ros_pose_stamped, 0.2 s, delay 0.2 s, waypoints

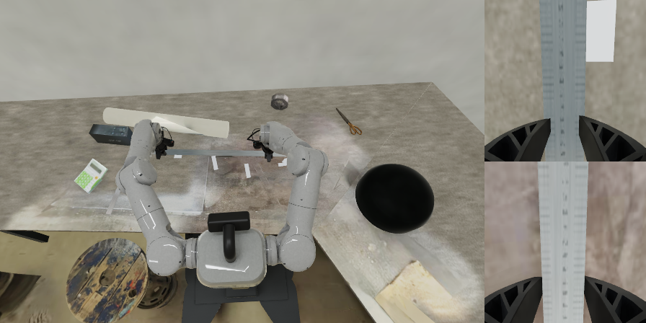R 539 -193 15, 16 -2 -99, 98 -8 16, 31. L 579 360 15, 16 -1 -99, -98 7 -16, 31. Camera -140 -47 1257, 46 0 -89, -4 -100 -2
right_pose: {position: {x: 0.5392, y: -0.1929, z: 0.0154}, orientation: {x: 0.731, y: 0.677, z: 0.053, w: 0.062}}
right_gripper: {position: 0.0312}
left_pose: {position: {x: 0.5792, y: 0.3603, z: 0.0151}, orientation: {x: -0.679, y: 0.730, z: -0.059, w: 0.053}}
left_gripper: {position: 0.0315}

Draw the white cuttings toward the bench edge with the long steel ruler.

right_pose: {position: {x: 0.5050, y: -0.1910, z: 0.0148}, orientation: {x: 0.732, y: 0.676, z: 0.059, w: 0.063}}
right_gripper: {position: 0.0000}
left_pose: {position: {x: 0.5471, y: 0.3634, z: 0.0148}, orientation: {x: -0.681, y: 0.730, z: -0.039, w: 0.036}}
left_gripper: {position: 0.0000}
